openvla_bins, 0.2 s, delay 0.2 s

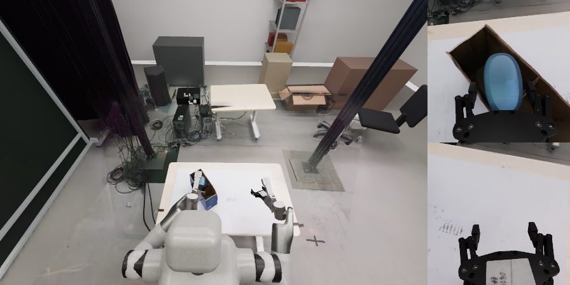R 290 311 1158, -21 -19 96, 97 -19 17, 70. L -90 278 1185, 10 -18 98, 99 9 -8, 70. Camera 1249, 1 -68 -73

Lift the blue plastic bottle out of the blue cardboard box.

128 128 128 128 128 128 255 129 129 131 128 127 127 109
